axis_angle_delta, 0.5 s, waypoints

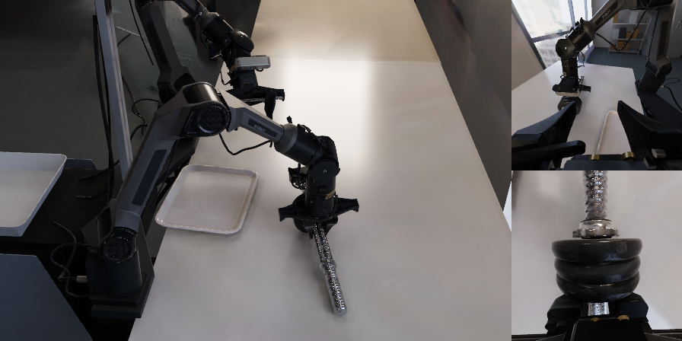R 368 -100 30, 1 25 -97, 98 20 6, 22. L 220 26 219, 23 -89 -39, -97 -25 0, 69. Camera 327 -1155 841, -7 84 -53, 100 8 0

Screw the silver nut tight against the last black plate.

right position: 4.7 6.3 0.1; rotation: -0.08 -0.61 -0.79 10.4; gripper: 0.0
left position: 0.4 0.4 -0.4; rotation: -0.03 0.69 0.73 1.4; gripper: 7.0
